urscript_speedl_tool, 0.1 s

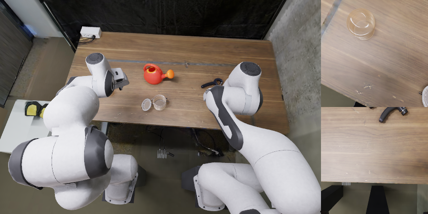R 292 792 352, -2 100 0, 100 2 -6, 78. L -262 876 459, 0 100 0, 93 0 36, 78. Camera 1100, 0 92 38, 100 0 0

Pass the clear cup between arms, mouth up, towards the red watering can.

speedl(in_tool([0.000, 0.000, 0.000, 0.00, 0.00, 0.00]), a=5) # right
rq_move(0) # right
speedl(in_tool([0.117, -0.019, 0.085, 0.00, 0.01, -0.47]), a=5) # left
rq_move(1) # left
